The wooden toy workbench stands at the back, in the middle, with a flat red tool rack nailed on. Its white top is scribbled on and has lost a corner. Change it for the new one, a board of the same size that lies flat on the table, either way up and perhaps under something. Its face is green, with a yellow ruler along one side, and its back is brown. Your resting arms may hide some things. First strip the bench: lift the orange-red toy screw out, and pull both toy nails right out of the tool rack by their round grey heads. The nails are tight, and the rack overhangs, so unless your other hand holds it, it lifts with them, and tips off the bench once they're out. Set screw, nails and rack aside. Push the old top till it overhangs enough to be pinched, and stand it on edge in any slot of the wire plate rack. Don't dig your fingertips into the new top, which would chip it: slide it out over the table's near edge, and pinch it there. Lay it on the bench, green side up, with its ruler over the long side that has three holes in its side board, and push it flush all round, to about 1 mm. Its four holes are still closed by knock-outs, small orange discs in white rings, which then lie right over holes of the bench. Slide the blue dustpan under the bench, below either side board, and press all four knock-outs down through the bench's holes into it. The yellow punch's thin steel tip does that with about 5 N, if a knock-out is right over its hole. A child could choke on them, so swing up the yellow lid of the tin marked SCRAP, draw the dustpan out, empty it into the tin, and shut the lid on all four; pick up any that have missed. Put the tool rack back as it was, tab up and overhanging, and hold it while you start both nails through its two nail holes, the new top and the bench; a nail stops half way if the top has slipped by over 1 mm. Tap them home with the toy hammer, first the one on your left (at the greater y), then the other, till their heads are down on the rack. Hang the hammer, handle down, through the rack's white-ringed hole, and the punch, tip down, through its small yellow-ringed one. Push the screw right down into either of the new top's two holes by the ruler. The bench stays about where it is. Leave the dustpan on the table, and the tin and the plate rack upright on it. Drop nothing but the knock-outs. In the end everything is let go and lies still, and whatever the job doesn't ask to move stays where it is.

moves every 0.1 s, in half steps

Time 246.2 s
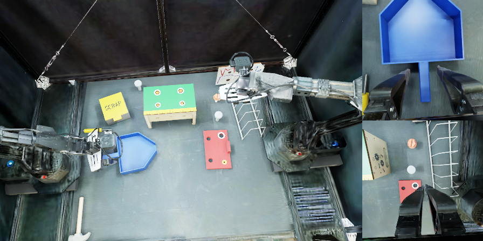C565 R541698362499595531600499506000 L424741324549587511521500402050

L500516498
L500512500
L498506500
hold
hold
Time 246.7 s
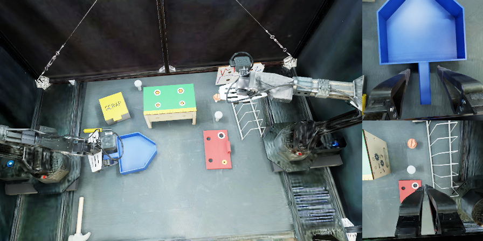C565 R541698362499595531600499506000 L424743324549587511521500402050

hold
L498500500500502502460
L500500500500502502460
L498500500500498500464
L500498502500498500481
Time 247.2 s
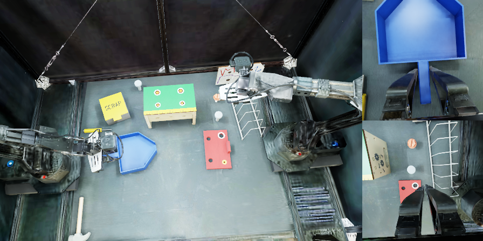C565 R541698362499595531600499506000 L424743324548587511521500402020

L502498500500500500481
L502498500500500500481
hold
L502496500
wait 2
L512478500
L522458499500498500490
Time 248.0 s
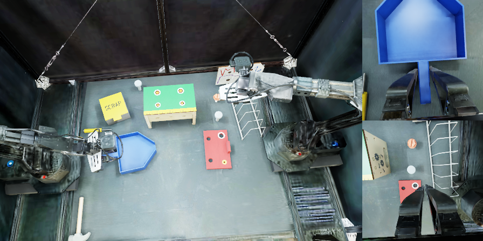C565 R541698362499595531600499506000 L423743325547588511521501402020

L549458491499490496490
L568468480501484494490
L579480474503482495490
L583484472507482495490
L581486474507478495490
